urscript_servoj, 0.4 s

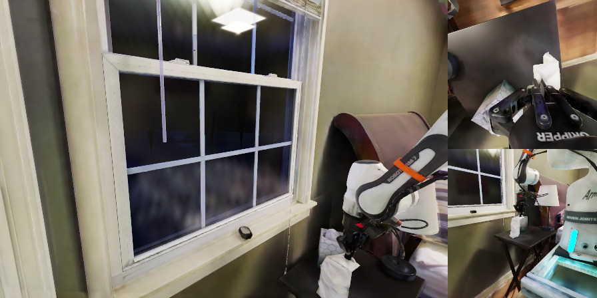R joints -76 17 45 -140 -23 152 5, 434 -233 167, 3 0 -100, 31 95 1, 9. Camera 224 542 680, 74 -65 -20, -66 -75 1
servoj([-1.3222, 0.2989, 0.7796, -2.4361, -0.3941, 2.6601, 0.0830])
rq_move(229)

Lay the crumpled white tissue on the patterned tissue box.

servoj([-1.4349, 0.2174, 0.9476, -2.3234, -0.2505, 2.4523, -0.3791])
rq_move(255)
